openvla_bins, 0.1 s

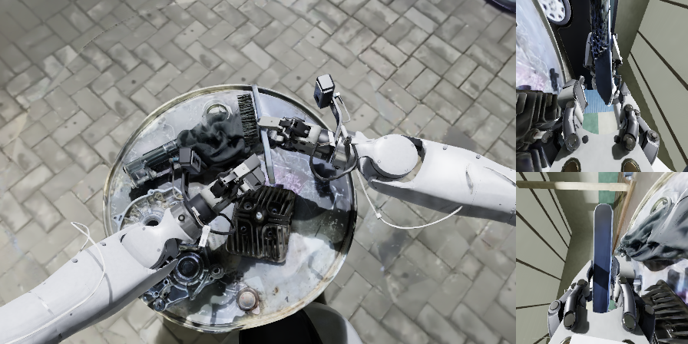R 10 -91 653, -93 -32 18, 9 28 96, 32. L -4 -11 631, 78 -62 10, -9 -27 -96, 57. Camera 765, -1 -29 -96

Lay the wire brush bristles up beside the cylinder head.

128 128 128 128 128 128 0 131 126 128 128 128 128 123
